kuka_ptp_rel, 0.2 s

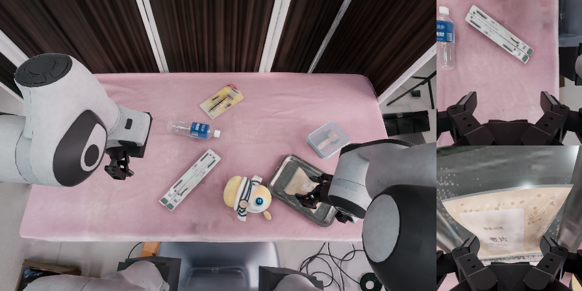R joints 10 11 -24 -158 96 147 -20, 358 -298 18, 34 40 -85, -76 65 1, 80. L joints -1 -42 -1 -153 -1 112 45, 330 238 314, 2 0 -100, -100 3 -2, 85. Camera 131 -4 873, 40 4 -92, 8 -100 -1

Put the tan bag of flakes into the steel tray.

R: PTP_REL {A1 -0.77, A2 -0.05, A3 0.78, A4 -0.01, A5 0.05, A6 0.12, A7 -0.09}
R: GRIP(41.2)
